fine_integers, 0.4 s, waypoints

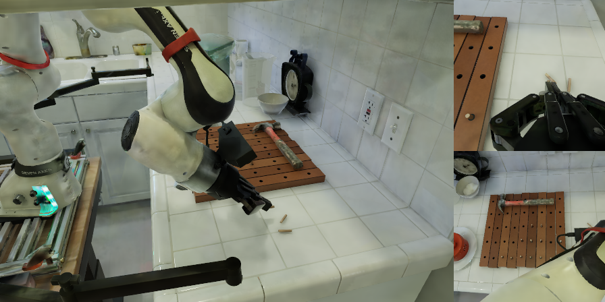R 544 -316 48, 76 3 -65, 6 -100 2, 4. Camera 344 -796 500, 19 83 -52, 97 -23 0
54382,-31629,4803,-28532,-950,-13100,416

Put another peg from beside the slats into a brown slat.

53978,-29229,8972,-29308,-5515,-10311,27
